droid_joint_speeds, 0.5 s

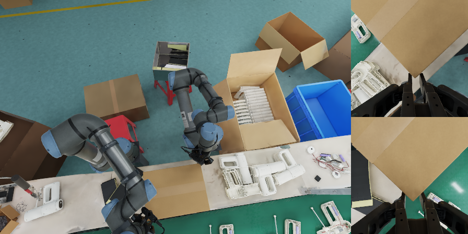R joints -60 -86 -105 -82 99 -106, 434 -169 996, -10 11 -99, 71 71 1, 31. L joints 278 -24 -137 -91 83 52, 181 170 995, 33 -8 -94, -69 -71 -18, 17. Camera 324 -2 2049, -40 6 -92, 14 99 0

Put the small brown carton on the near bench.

[-0.01, -0.03, -0.06, 0.07, 0.01, 0.00, 0.85, 0.00, 0.02, -0.09, 0.06, 0.00, 0.00, 1.00]
